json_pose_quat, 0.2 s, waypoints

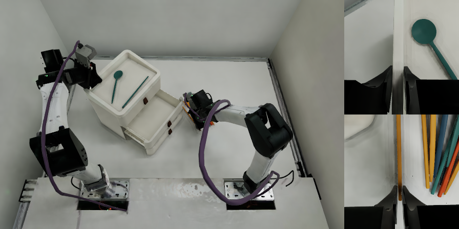R 299 -105 30, 35 19 -92, 50 -86 2, 4. L 392 333 267, 71 -48 -51, -56 -83 1, 16. Camera -182 37 964, 50 -1 -87, 0 -100 2
{"right": {"position": [0.299, -0.105, 0.030], "rotation": [0.044, -0.945, -0.257, -0.199], "gripper": 0.004}, "left": {"position": [0.392, 0.333, 0.267], "rotation": [0.150, 0.833, -0.250, 0.470], "gripper": 0.016}}

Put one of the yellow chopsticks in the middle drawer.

{"right": {"position": [0.313, -0.101, 0.082], "rotation": [0.036, -0.959, -0.160, -0.229], "gripper": 0.000}, "left": {"gripper": 0.000}}
